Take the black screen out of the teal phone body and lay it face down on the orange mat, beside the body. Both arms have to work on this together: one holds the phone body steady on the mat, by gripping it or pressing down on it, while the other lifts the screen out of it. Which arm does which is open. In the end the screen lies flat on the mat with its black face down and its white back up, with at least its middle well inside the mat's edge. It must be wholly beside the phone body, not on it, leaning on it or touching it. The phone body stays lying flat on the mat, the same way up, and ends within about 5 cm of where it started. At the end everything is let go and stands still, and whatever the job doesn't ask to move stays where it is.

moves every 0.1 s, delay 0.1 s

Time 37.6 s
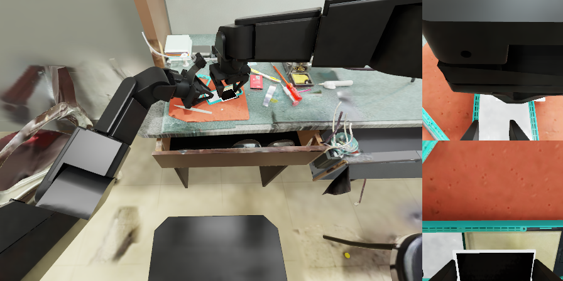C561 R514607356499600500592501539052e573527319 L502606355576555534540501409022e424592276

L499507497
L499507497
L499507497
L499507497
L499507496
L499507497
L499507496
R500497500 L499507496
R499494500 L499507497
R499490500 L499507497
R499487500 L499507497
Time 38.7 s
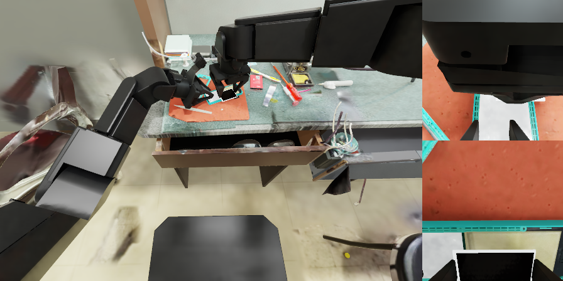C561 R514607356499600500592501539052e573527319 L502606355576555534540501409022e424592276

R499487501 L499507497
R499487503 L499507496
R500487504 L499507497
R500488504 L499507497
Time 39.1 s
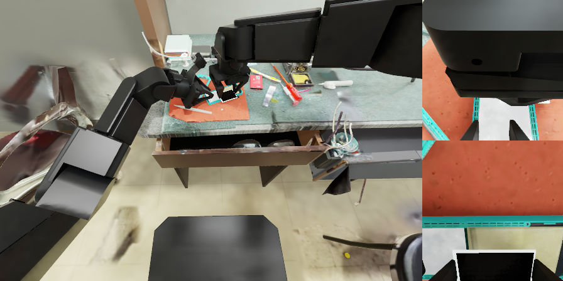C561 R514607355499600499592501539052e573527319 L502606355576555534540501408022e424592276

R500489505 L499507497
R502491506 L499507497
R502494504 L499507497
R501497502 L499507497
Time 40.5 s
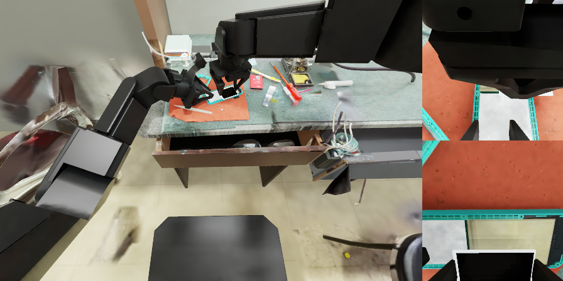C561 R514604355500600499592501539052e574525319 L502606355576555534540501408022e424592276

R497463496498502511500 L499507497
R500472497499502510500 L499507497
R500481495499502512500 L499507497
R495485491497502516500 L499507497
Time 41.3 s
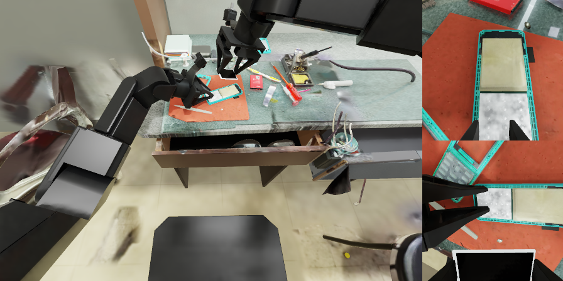C561 R512584353464593495588536531052e592524314 L501606355575556534540500409022e424592276

R496498489495503519500 L494476497500502498500
R497499490495503519500e521539484 L490462497502504494500
R500504493496503511500e513533488 L488465503505502495500
R498506492496503511500 L487466505506502494508
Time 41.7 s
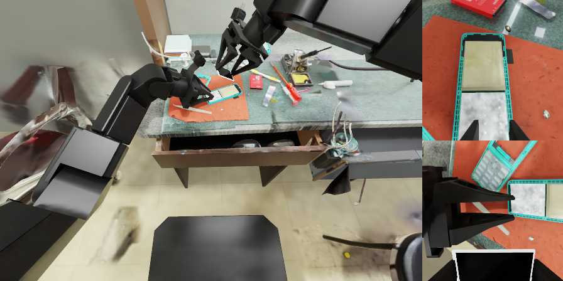C561 R510581350443582492578557526052e600532310 L502603351578556527536495407022e423591276

R495500492497502515500 L489461504506505489508
R497500491495504519500 L487459505507505487511
R500505492494505518500e511548478 L484465507506504488508
R499505492495504518500e507552476 L486470504504504488511
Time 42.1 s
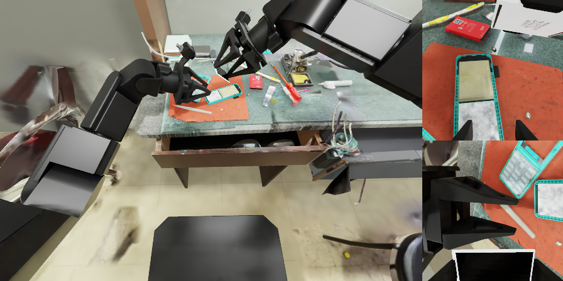C561 R508579348426566491564574520052e604544304 L499594349587544522527495404033e419589276

R495503491495504520500 L487472505504504489507
R494501492495503519500 L488471505505504488510
R495500494496503518500e495544478 L488472506505504488508
R496503496495504518500e490550475 L488473505505504488511
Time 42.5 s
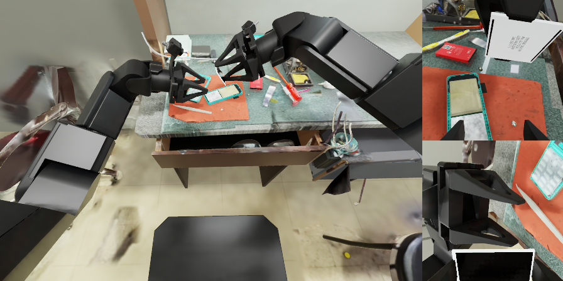C561 R507577346411545492544589513052e606559297 L498589346594530515517494402045e417588276

R491506493494504520500 L488474505504504488507
R491506494495502512500 L490477507504501492500
R496505498496503510500e485531484 L491479508504501493508
R496502500497503512500e480536481 L493477504505503491507
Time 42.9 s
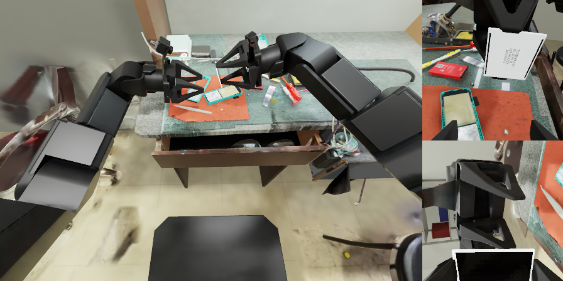C561 R507577345404526494525596508052e604573289 L496586345598518509510495401054e417588277

R492506496495503514500 L493479506504502491505
R493511495494502513500 L495477505504502490507
R496505499495503514500 L495476504504503490507e498490510
R496506500495503512500e473532480 L495477505504503491505e497489511
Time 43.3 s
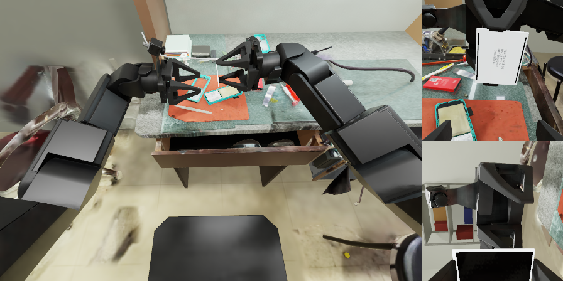C561 R505576345400508496508600505052e598583284 L494583344600506504504496400063e418588278

R495509498496502507500e477526484 L495484506504502497500
R494506498496502505500 L494487507503499499500
R498506498 L496487506503499499500
R499505499 L496486504503499499500
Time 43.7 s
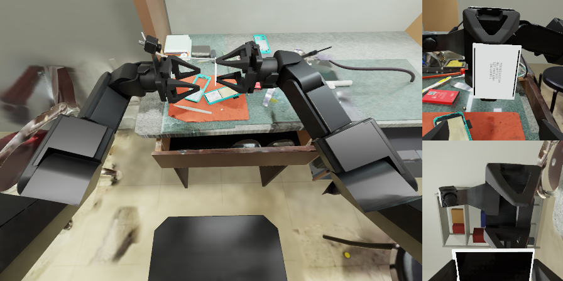C561 R504576345400499498499600502052e593589280 L494581344600501501501497400065e418586280

R500505499 L496486505503499499500
R500505498 L496485504503499499500
R499505498 L496487504503499499500
R499505498 L497490501
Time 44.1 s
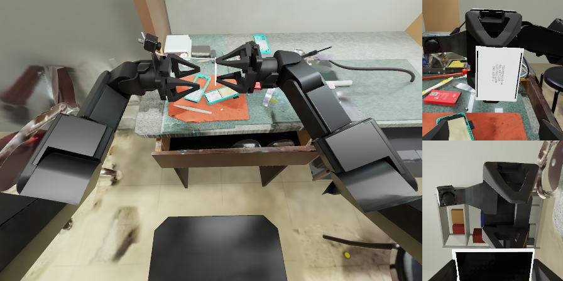C561 R504576345400499498499600502052e593590280 L494580345600501502502498400065e418586280

R500504498 L498494501
L499496501
L499497501
L499498501
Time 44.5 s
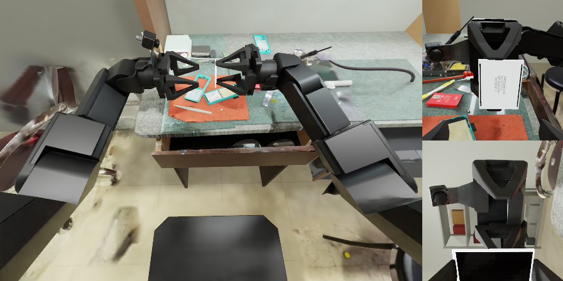C561 R504577345400499498499600501052e593590279 L494579345600501502502499400065e418585280

hold
hold
hold
hold
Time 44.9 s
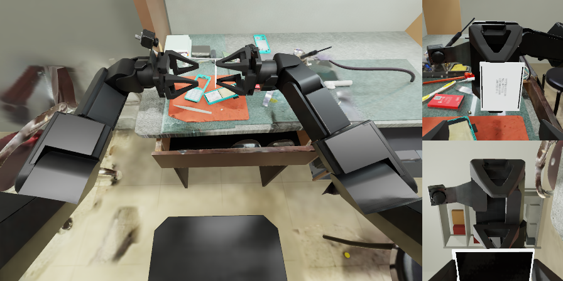C561 R504577345400499498499600501052e593590279 L493578345600501502502500400065e418585280

L510499498
L519498496
L519497494
L521499492
L518502493e502499501
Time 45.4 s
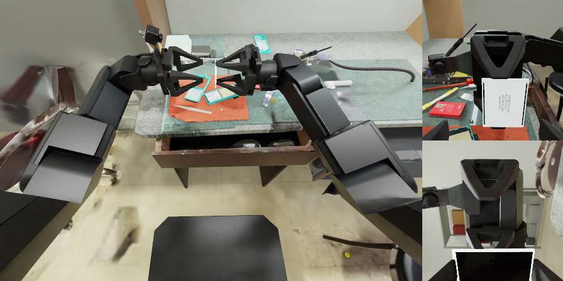C561 R504577345400499498499600501052e593590279 L497576346600499503503501400065e419586281

L518503492e500498501
L516506490500503502500
L509504495
L510503496
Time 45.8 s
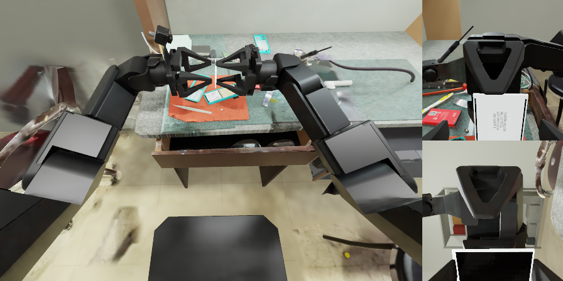C561 R504577345400499498499600501052e593590279 L502576345600499503503500400065e420586281

L511503496
L514504495
L514504495e502498503
L511503495e500497502
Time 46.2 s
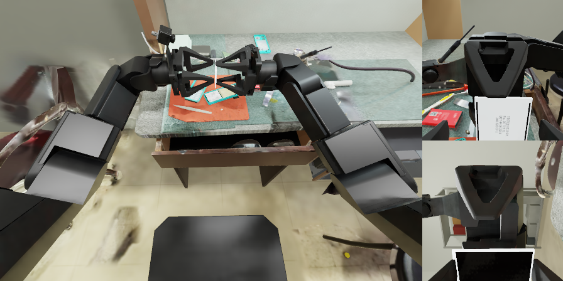C561 R504577345400499498499600501052e593590279 L504576345600499504504500400065e421586282

L507505494500502502500
L502501498
L502501498
L502501498
L502501498
L501502498
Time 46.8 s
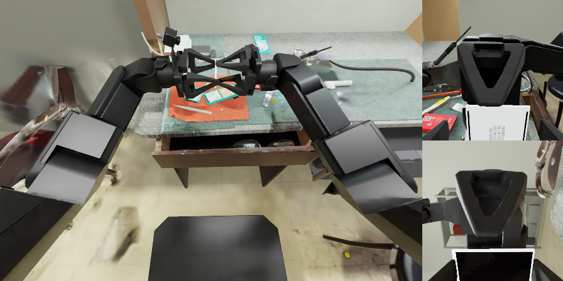C561 R504577345400499498499600501052e593590279 L506576344600498502502500400065e421586282

hold
hold
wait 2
L500500500500500501495
L501500500500500501495
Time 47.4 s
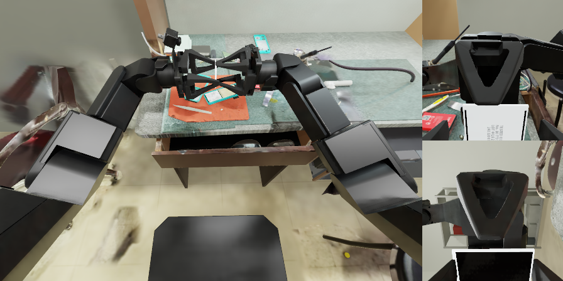C561 R504577345400499498499600501052e593590279 L506577344600500502502500400065e421586282

L501499500500500500492
L501498500500500499492
L501498500500500500492
L501499501500500500492e497496502
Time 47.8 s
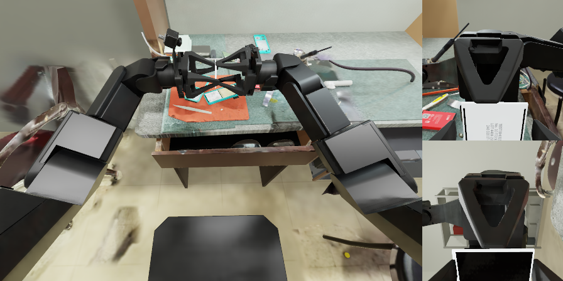C561 R504577345400499498499600501052e593590279 L506577343600500502502500400053e421586282

L501498500500500499492
L499501500500500501492
L499500500500500500492
L499499500500500500492
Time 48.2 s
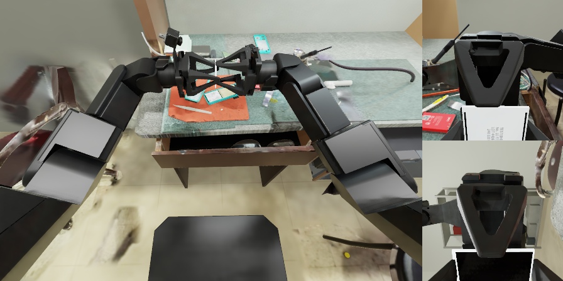C561 R504577345400499498499600501052e593590279 L507577344600500502502500400043e420585283

L499500500500500500492
L499500500500500500492
L499500500500500500495
R500499500500500500514 L499500500500500500506
